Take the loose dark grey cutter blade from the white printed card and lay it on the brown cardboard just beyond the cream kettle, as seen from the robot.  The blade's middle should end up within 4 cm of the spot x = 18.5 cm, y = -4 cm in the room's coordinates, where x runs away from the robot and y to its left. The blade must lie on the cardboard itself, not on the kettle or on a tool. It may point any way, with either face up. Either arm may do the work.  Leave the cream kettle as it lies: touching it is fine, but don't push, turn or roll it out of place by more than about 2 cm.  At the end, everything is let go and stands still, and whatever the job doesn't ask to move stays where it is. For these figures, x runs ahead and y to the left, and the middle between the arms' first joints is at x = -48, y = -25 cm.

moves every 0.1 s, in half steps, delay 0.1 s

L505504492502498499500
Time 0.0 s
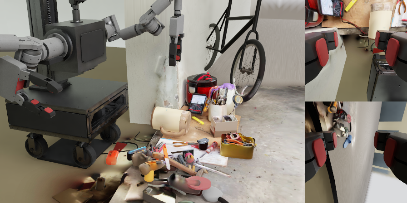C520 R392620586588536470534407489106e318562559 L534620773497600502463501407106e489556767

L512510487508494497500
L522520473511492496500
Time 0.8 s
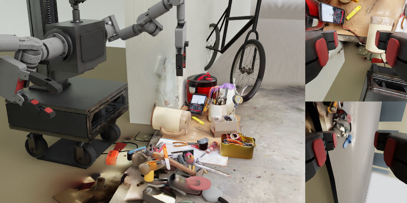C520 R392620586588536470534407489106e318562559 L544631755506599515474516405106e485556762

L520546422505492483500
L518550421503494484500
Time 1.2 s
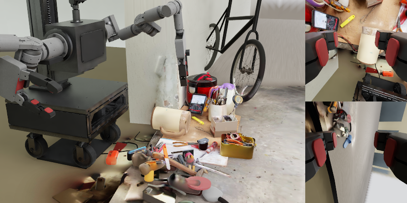C520 R392620586588536470534407489106e318562559 L548642735518597518483521404106e480557757

L510560417495492481500e472538464
L509564416491492482500
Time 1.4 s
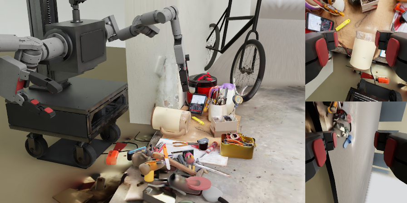C520 R392620586588536470534407489106e318562559 L549646728522596517486520403106e478558754

L509564416487492481500
L510562417482492481500
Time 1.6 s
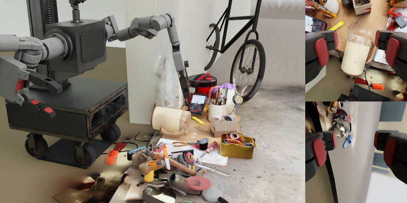C520 R392620586588536470534407489106e318562559 L549654718527595515490518402106e477558753

L514556418478492480500e518466532
L516554417475490486500e516500515
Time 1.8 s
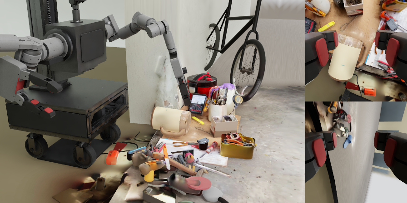C520 R392620586588536470534407489106e318562559 L549661709532594509495511401106e479552757

L519556418474488486500
L509558422471488491500
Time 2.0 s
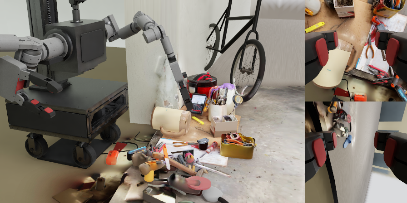C520 R392620586588536470534407489106e318562559 L550667700537593501499501400106e480552759

L508556424470488494500
L505554428467486497500
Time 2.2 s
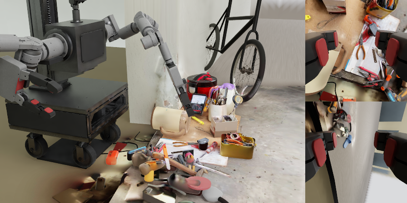C520 R392620586588536470534407489106e318562559 L550674692539592493504490401106e481552760

L503552428464486501500e527514522
L495550434463488505500e531518527
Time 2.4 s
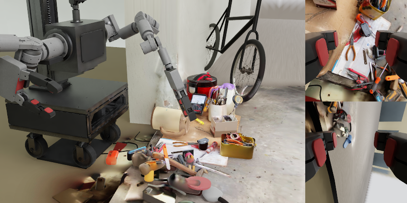C520 R392620586588536470534407489106e318562559 L551679684540590483510477403106e483553761

L490550440464488507500
L481546447467488510500
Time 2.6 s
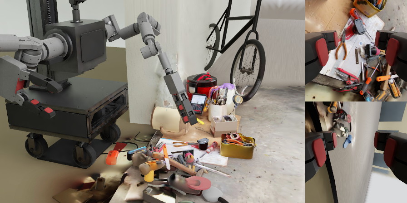C520 R392620586588536470534407489106e318562559 L550684677539588473516465408106e486554764

L474542458471490515500
L469536469476492515500e521516518
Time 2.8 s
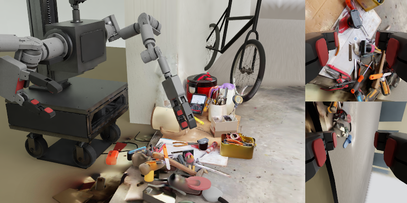C520 R392620586588536470534407489106e318562559 L547689672536586464522455414106e488555765

L466532476480492514500
L470526483485496512500
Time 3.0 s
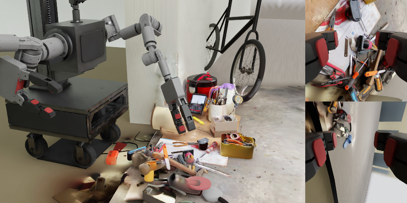C520 R392620586588536470534407489106e318562559 L544693669532585458528449419106e489556767

L471522490487498511500
L480514492490498508500
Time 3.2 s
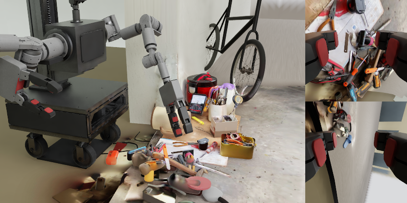C520 R392620586588536470534407489106e318562559 L540695668529584453532446423106e490556766

L488508496495498504500e505504502
L492506496e507508508
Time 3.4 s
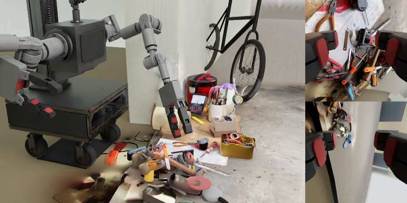C520 R392620586588536470534407489106e318562559 L539696667528583451535444425106e489556766

hold
hold
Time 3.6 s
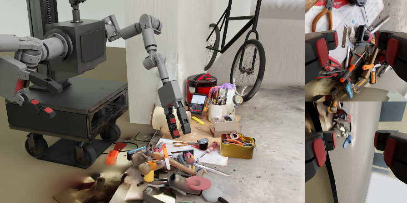C520 R392620586588536470534407489106e318562559 L537696666527582450535444425106e490556766

hold
hold
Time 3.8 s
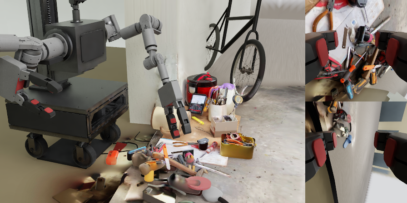C520 R392620586588536470534407489106e318562559 L538696666527583451535444425106e490556766

hold
hold
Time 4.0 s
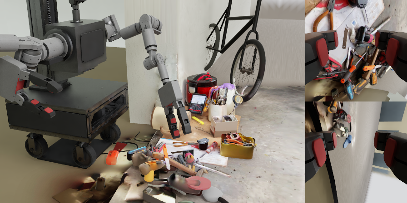C520 R392620586588536470534407489106e318562559 L538696667527583451535444425106e490556766

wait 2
Le522516524
Le538532544
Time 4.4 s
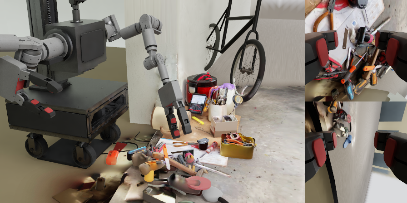C520 R392620586588536470534407489106e318562559 L538696666527583451535444425106e490557767

Le536540546
L506500504e535546549
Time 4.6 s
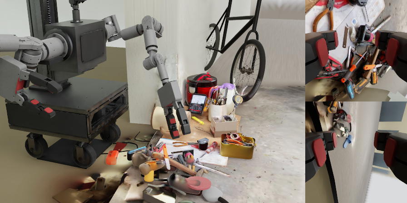C520 R392620586588536470534407489106e318562559 L537697666527583451535444425106e494560771

L508498505e537556553
L511498507e535566555
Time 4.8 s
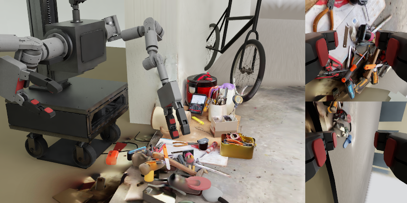C520 R392620586588536470534407489106e318562559 L536697666526583451534444424106e496563774

L516498509e531574555
L514496510e526582554
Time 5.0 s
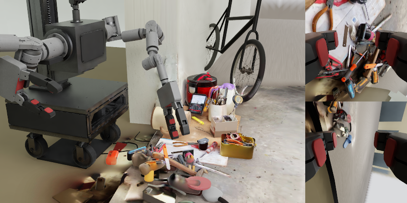C520 R392620586588536470534407489106e318562559 L536697665526583450534444424106e499568778

L515498512e521586552
L515500512e513592546
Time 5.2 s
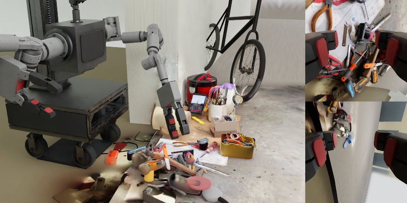C520 R392620586588536470534407489106e318562559 L535697665526583450534444425106e501576782

L516500515e506584540
L517500517
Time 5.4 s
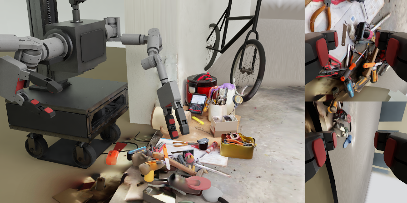C520 R392620586588536470534407489106e318562559 L536696664526582450534443425106e501581784

L516502515
L512500508
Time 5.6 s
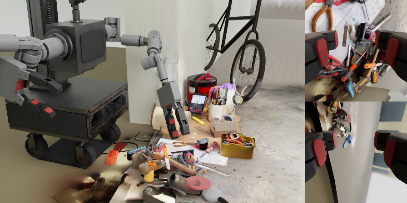C520 R392620586588536470534407489106e318562559 L536697665526583450534444425106e501583785

L507500508
L503498503
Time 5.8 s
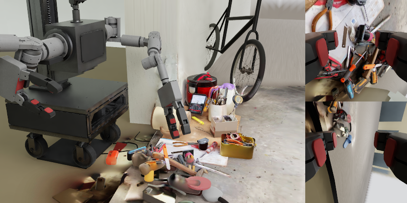C520 R392620586588536470534407489106e318562559 L537697666527583450534444425106e502585786

hold
hold
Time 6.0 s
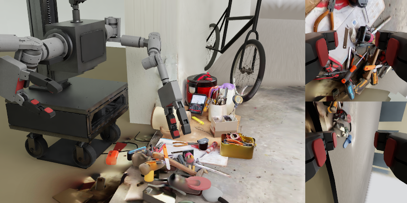C520 R392620586588536470534407489106e318562559 L538697667527583451535444425106e502586787

hold
hold
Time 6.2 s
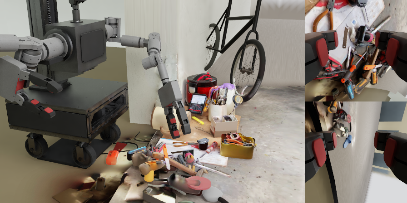C520 R392620586588536470534407489106e318562559 L537696666527583451534444425106e502586787

hold
hold
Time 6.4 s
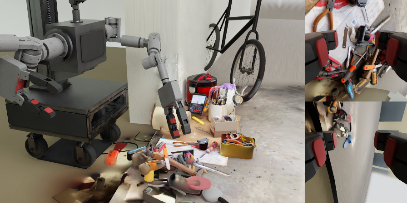C520 R392620586588536470534407489106e318562559 L537696666527583451534444425106e501586786

L499502485
L498506473497500499500
L498514460496500500500
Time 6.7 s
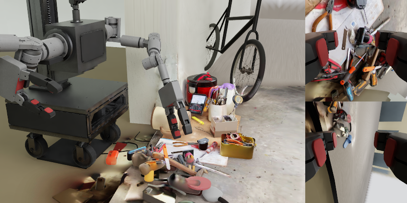C520 R392620586588536470534407489106e318562559 L539697665528582451534443425106e501587785

L494522449495500498500
L495530446
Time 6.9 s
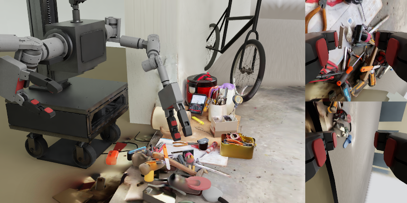C520 R392620586588536470534407489106e318562559 L539698660528581449534442426106e499589782

L493536447495500498500
L490534455
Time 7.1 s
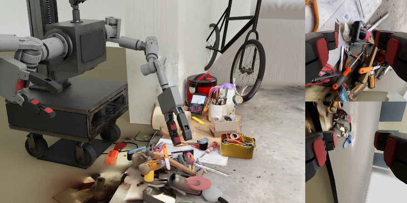C520 R392620586588536470534407489106e318562559 L538703653529580447534440428106e495593776

L488530462496502500500
L492522479
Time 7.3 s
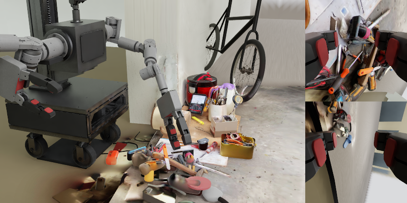C520 R392620586588536470534407489106e318562559 L537706650529579447533439428106e494595774

L497514497
L497510499
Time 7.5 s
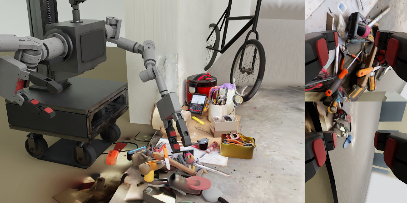C520 R392620586588536470534407489106e318562559 L537707648529579446533438428106e492597772

L499508498
L499508503
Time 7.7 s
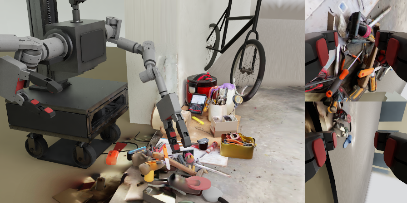C520 R392620586588536470534407489106e318562559 L537708648529579446533438429106e492597772

L498508505
L505504507
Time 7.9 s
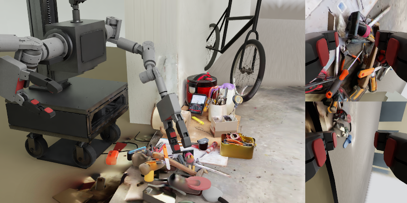C520 R392620586588536470534407489106e318562559 L537708648530578445532438428106e492598772

L507504508
L510502509499498498500
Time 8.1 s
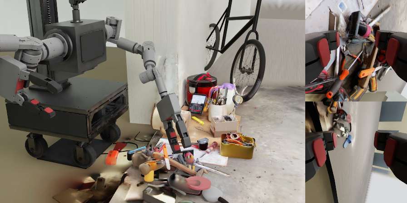C520 R392620586588536470534407489106e318562559 L537708648529578445532438429106e492598772

L509500507
L504502505
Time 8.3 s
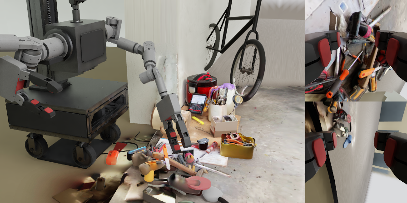C520 R392620586588536470534407489106e318562559 L537709649530578445533437429106e492598773

hold
hold
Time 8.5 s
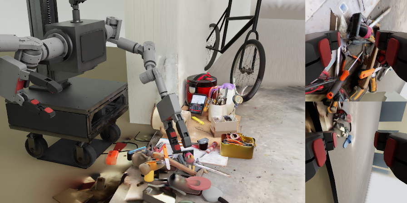C520 R392620586588536470534407489106e318562559 L537709649530578445533437429106e493598774

hold
L506498504
L509496507501500497500
L512498510500500496500
